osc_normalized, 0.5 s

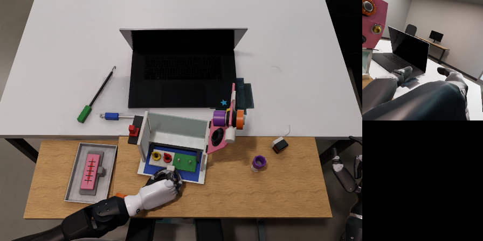R 443 -370 230, 78 63 6, 57 -74 34, 40, tips 10 89 164, 11 150 178, -5 101 117, -19 108 113, -38 117 110. L 409 39 35, 93 -11 -36, -11 -99 2, 21, tips 11 104 158, 11 152 161, 26 112 111, 34 109 111, 57 108 108. Camera 133 -19 880, 47 4 -88, 9 -100 0

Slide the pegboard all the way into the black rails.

[0.000, 0.000, 0.000, 0.000, 0.000, 0.000, -0.41, 0.000, 0.000, 0.000, 0.000, 0.000, 0.000, 0.000, 0.000, 0.000, 0.000, 0.000, 0.000, 0.000, 0.000, 0.000, 0.082, 0.003, -0.002, 0.010, -0.006, 0.010, 1.00, 0.000, 0.000, 0.000, 0.000, 0.000, 0.000, 0.000, 0.000, 0.000, 0.000, 0.000, 0.000, 0.000, 0.000, 0.000]
